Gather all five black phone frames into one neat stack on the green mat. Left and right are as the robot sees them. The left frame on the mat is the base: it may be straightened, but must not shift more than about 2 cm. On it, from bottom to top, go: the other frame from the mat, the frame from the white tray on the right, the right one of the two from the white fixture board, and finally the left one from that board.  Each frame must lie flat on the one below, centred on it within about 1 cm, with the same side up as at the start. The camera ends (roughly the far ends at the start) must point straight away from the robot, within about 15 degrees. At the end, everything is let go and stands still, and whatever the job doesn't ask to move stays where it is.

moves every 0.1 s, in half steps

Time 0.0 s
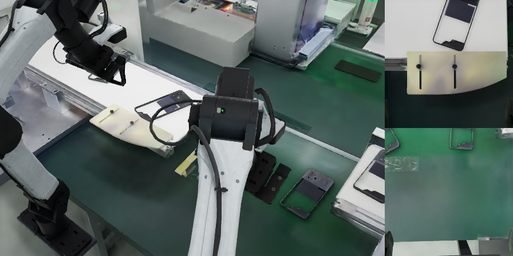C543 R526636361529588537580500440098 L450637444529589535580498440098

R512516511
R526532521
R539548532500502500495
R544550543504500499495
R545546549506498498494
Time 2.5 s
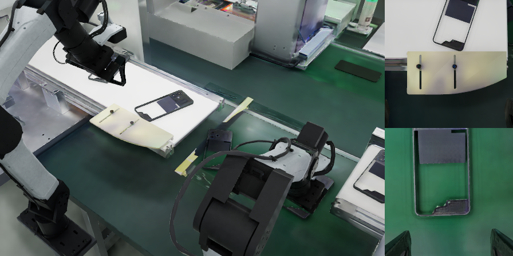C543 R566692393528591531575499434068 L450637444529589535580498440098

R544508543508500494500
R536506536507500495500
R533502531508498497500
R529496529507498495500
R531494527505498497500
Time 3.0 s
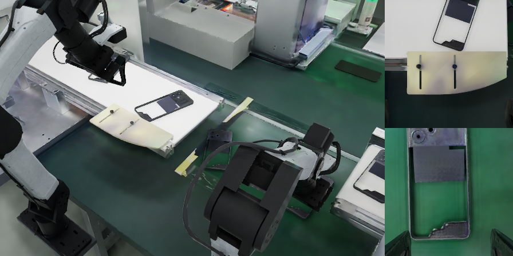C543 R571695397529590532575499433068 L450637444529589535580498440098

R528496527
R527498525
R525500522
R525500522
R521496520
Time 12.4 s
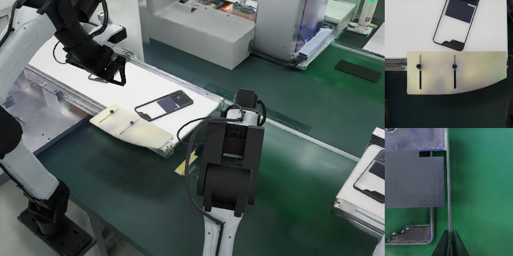C543 R532699433506591542599501485002 L450637444529589535580498440098

R497502524506502498499
R499502523506500498499
R499502523506500498499
R497502524506500498499
R499500523507500500499
R499494520507500500499
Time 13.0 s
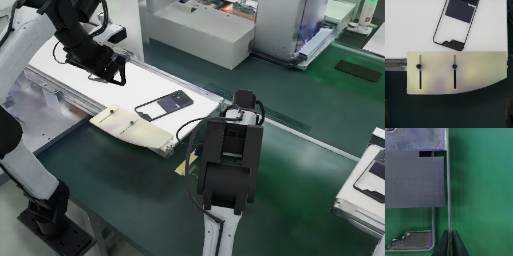C543 R532700435506590543599501485002 L450637444529589535580498440098

R502492513
R501494509
hold
hold
hold
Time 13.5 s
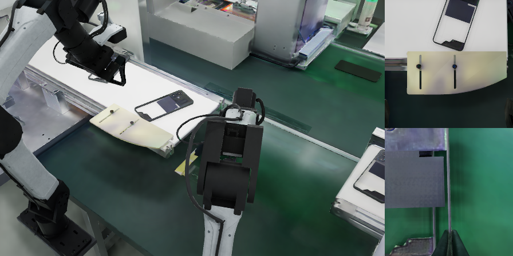C543 R532699437506589545599501485002 L450637444529589535580498440098

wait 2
R492514506
R485524513
R481526515
R481524515
R487514516
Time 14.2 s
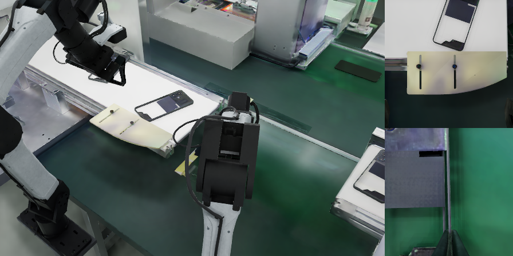C543 R529703438505590543599502485002 L450637444529589535580498440098

R492510517
R493510515
R495508511
R497508507
R499512506
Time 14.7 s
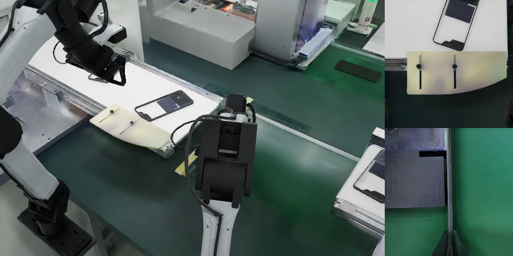C543 R527706440505589544599502485002 L450637444529589535580498440098

R501516504
R500514500
R499510498
R499506496
R498508494
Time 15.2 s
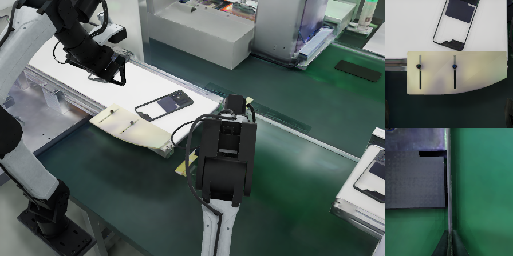C543 R528707441506589546599502485002 L450637444529589535580498440098

R498508494
R498508494
R497508492
R499508491
R500508493
R501506494
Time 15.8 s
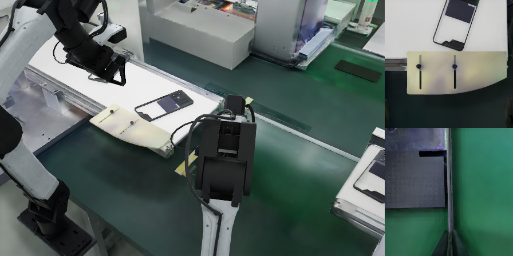C543 R527707441506589546599501485002 L450637444529589535580498440098

R500506493
R501506494
R501504494
R499504496
R499504496
R499504496
R501504494
R499504496
R499504496
R499504496497500499529
R499504496497500499529
R501504494497500499520
R504496502
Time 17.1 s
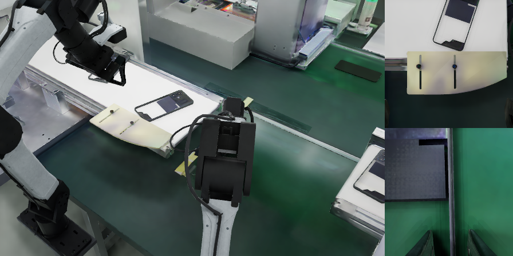C543 R527709440506590544599501485030 L450637444529589535580498440098

R503492508
R503492508
R503494512
R502498518
R503500522
R502498521
R502498513
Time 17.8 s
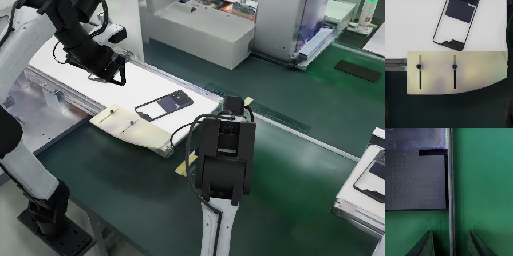C543 R527709442506589544599501485030 L450637444529589535580498440098

R500498507
R499498506
R502498506
R501500504
R501498504
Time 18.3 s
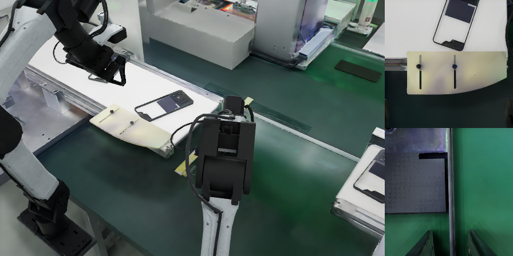C543 R527709442506589544599501485030 L450637444529589535580498440098

hold
hold
hold
hold
R500500500500500500470
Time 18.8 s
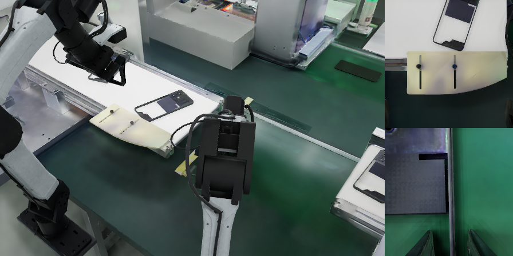C543 R527709442506589545599501485021 L450637444529589535580498440098

R500500500500500500470
R500500500500500500488
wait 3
R500496500
R500492500
R500490500
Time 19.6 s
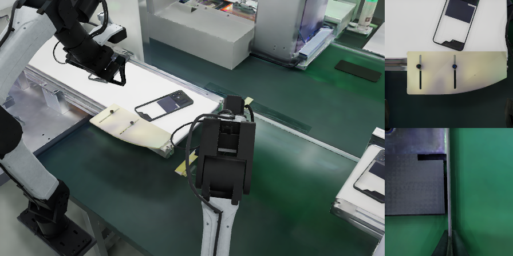C543 R527709442506589545599501485003 L450637444529589535580498440098

R500486500
R500486500
R499486503
R499488503
R499488503
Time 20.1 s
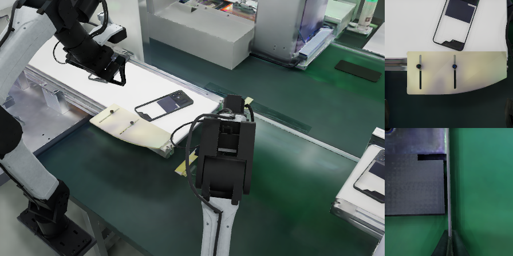C543 R527709442506590544599501485003 L450637444529589535580498440098

R499488503
R499488503
R497488499502512499498
R492488496502524499498
R490490492502536499498
R489490488502542499498
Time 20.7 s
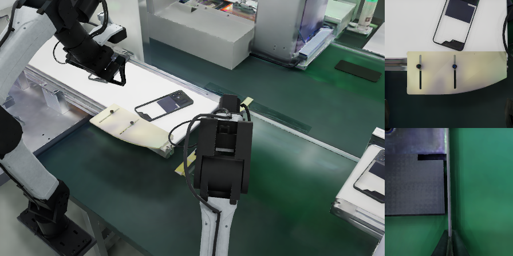C543 R526709442509590543597501476003 L450637444529589535580498440098

R490490485502548499498
R494492480502550499498
R499492481501538497498
R501492480501540497498
R500492478501542497498
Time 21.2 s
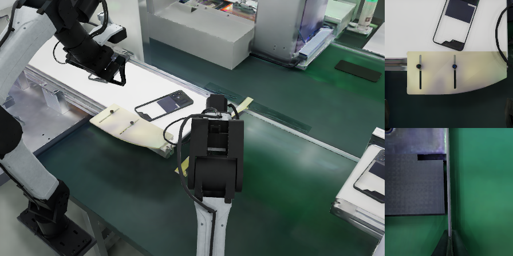C543 R523709441519590540589501455003 L450637444529589535580498440098

R499492481501534497498
R500496483499530496498
R501500484499528496498
R504500488499522496498
R503500491501514497498
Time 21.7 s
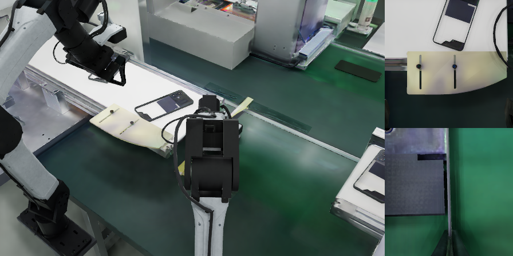C543 R522709439525590537582501443003 L450637444529589535580498440098

R505500494501510497498
R505500494501506497498
R504500495499506496498
R504500495499504496498
R504500495
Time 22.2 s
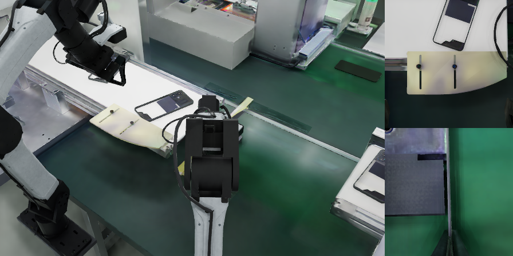C543 R523709439527589536580500440003 L450637444529589535580498440098

hold
hold
hold
hold
hold
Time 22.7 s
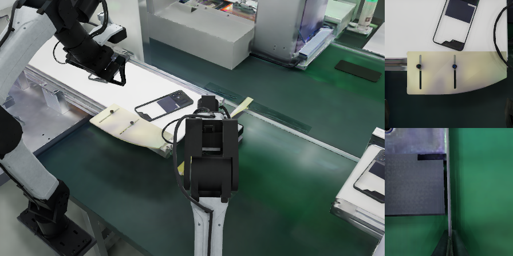C543 R523709438528589536580499440003 L450637444529589535580498440098

hold
hold
R500500500500500500528
R500498500498500501528
R497498499498500501520
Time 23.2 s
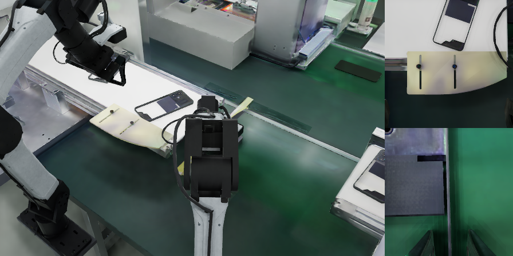C543 R523709438528589536580499440029 L450637444529589535580498440098

R497500499
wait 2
R498472501
R498444501
R498428504
R499420506
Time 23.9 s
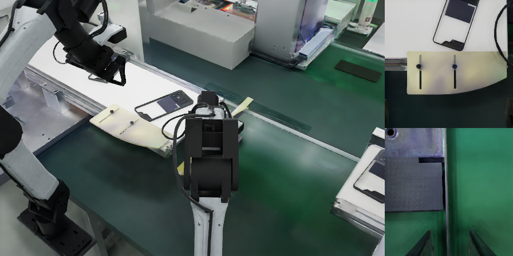C543 R523705438528590533580497440030 L450637444529589535580498440098

R498430504506500501500
R498442504506500501500
R498458504506500501500
R499468506506500501500
R498470508508500502500
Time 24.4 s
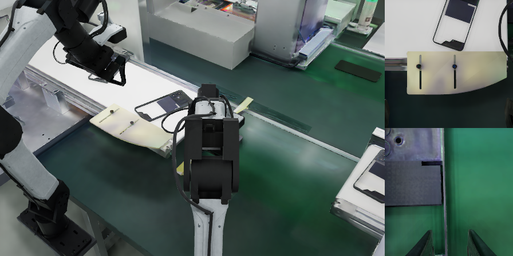C543 R523700437528591532580496440030 L450637444529589535580498440098

R498468511508500502500
R517458503510500500500
R534446494510500500500
R555436482510500500500
R571442469
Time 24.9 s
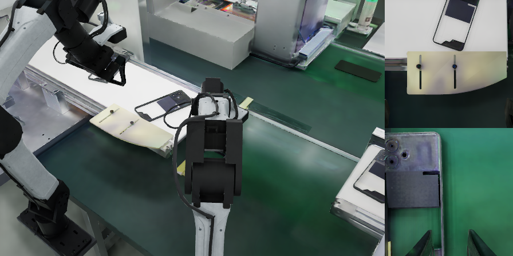C543 R526693436528589536580500439030 L450637444529589535580498440098

R577454460
R573464458
R564466459496494501500
R564466459496492501500
R565462460497494499500
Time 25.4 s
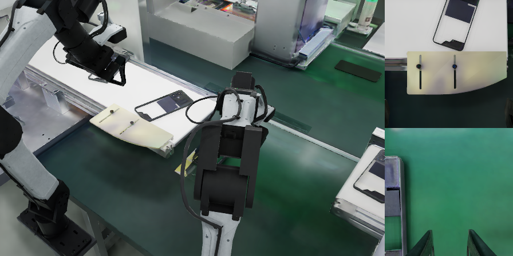C543 R541685429528589536579500438030 L450637444529589535580498440098

R567460459498494501500
R565458460500494500500
R564454463500494500500
R566450465502492499500
R565446468502492499500
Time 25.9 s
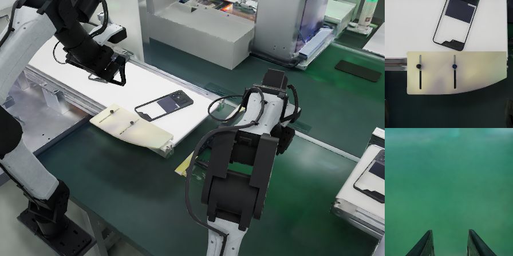C543 R554678421528590534578499438030 L450637444529589535580498440098

R566444469504494499500
R566444469504494499500
R568448468503494498500
R570454467502496499500
R572460468
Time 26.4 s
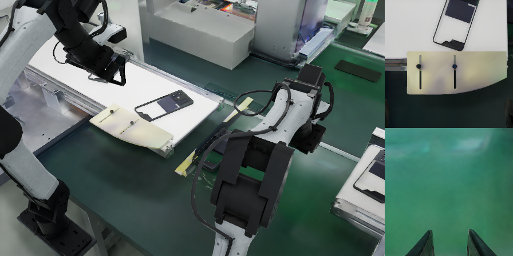C543 R569670415529590534578499437030 L450637444529589535580498440098

R572468468502498499500
R573482469500500500500
R575494471498500501500
R578504473499502503500
R578514473498502504500
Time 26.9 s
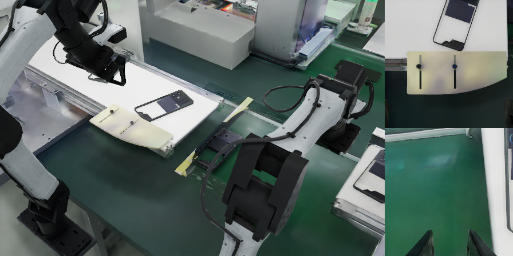C543 R583663408531588535575500434030 L450637444529589535580498440098

R554520483
R548520489
R545518491498498504500
R548518492
R540520492
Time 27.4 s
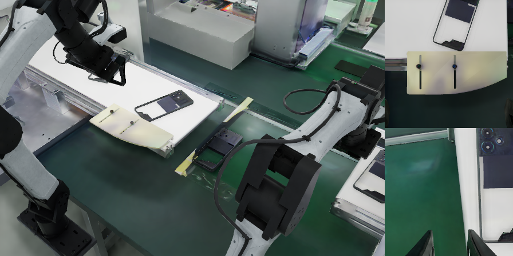C543 R593664404531589533573500432030 L450637444529589535580498440098

R535524491
R529524497
R529522500
R529522500
R528522498
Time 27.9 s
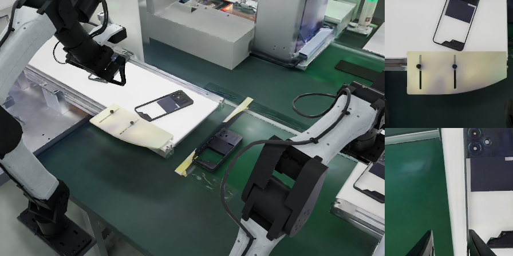C543 R597665402531589533573500432030 L450637444529589535580498440098

R528522498
R528522498
R526520502
R519518504
R516516506
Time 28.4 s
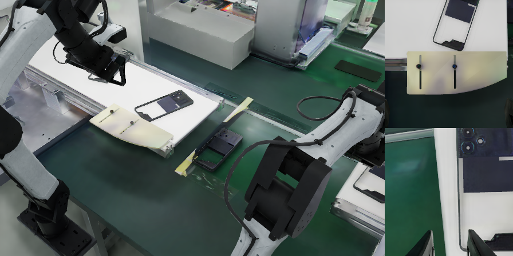C543 R599666401530590532573500432030 L450637444529589535580498440098

R515514507
R515514507
R515514507
R513514505
R511508505
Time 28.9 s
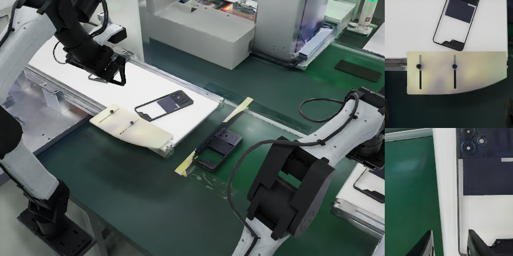C543 R600668401529590533574500433030 L450637444529589535580498440098

R506500505
R502496503
hold
hold
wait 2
R505516497
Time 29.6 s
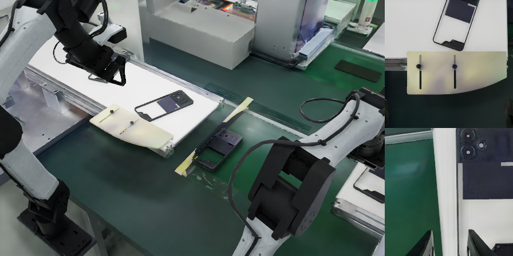C543 R601668402530589534574501433030 L450637444529589535580498440098

R509530492
R509534492
R504540488
R504532492
R503532493
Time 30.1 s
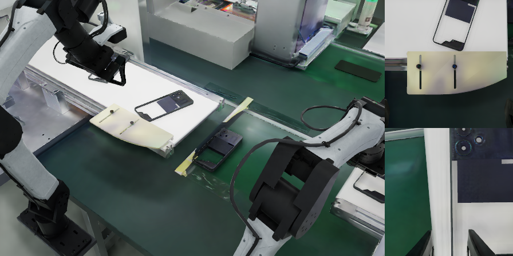C543 R603674401530589533574501433030 L450637444529589535580498440098

R503526493
R501516494
R498518494
R495522493
R494526492
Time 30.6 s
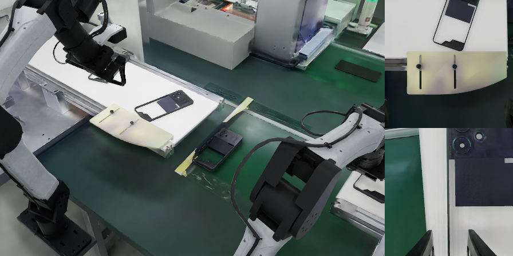C543 R603677401530589534574501433030 L450637444529589535580498440098

R494524492
R495514493
R495510493
R495504493
R495504493
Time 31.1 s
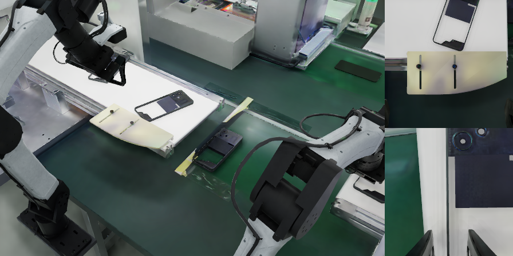C543 R604679401530589534574501433030 L450637444529589535580498440098

R493504493
R493504493
R494498495
R495496496
R495496496
